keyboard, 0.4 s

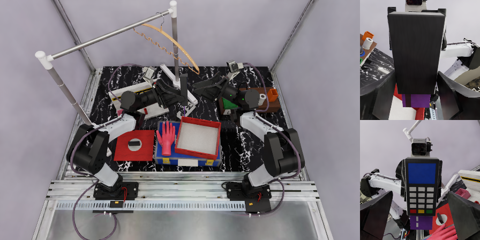R 72 590 489, -89 -35 28, 2 58 81, 84. L 4 619 473, 93 -32 20, -3 -60 -80, 58. Camera 947, 0 86 50, 100 0 0

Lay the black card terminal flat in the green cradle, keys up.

R> a14 r5 w2 q1 L> x13
